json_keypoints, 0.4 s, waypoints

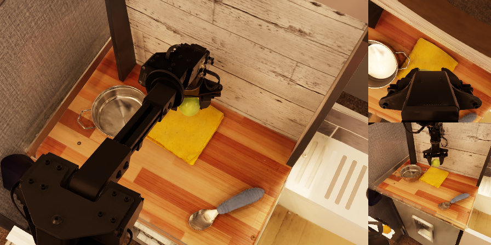R 385 46 76, 10 6 -99, 53 -85 0, 36. Camera 93 -120 769, 34 20 -92, 51 -86 0
{"arm": {"points": [372.8, 38.4, 194.9, 370.5, 69.6, 75.8, 400.2, 22.4, 75.9]}}

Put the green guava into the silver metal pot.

{"arm": {"points": [332.7, 113.3, 186.4, 336.4, 129.4, 67.2, 347.1, 112.5, 66.9]}}
